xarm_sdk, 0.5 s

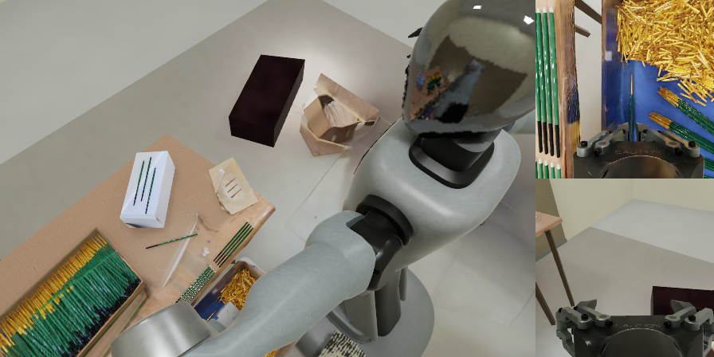R 304 -559 412, 71 40 -57, 50 -87 1, 101. L 195 487 145, 30 1 -95, -95 -5 -30, 11. Camera -23 452 1163, 36 -37 -86, -72 -69 0
right.set_servo_cartesian([303.9, -559.1, 412.3, 179.3, -54.9, 30.5])
right.set_gripper_position(850)
left.set_servo_cartesian([194.8, 486.8, 144.9, -162.3, -0.3, -86.9])
left.set_gripper_position(90)

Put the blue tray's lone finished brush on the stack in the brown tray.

left.set_servo_cartesian([202.5, 501.8, 74.2, -162.4, -0.2, -86.7])
left.set_gripper_position(86)
